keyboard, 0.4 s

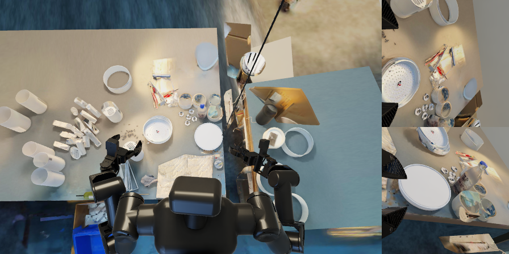R 238 1300 290, -58 60 55, 80 56 22, 43. L -312 1153 314, 24 58 78, 96 -1 -28, 105. Camera 1434, 0 95 31, 100 0 0

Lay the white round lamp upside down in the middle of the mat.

R> d9 f15 w59 k19 q6 j11 x1
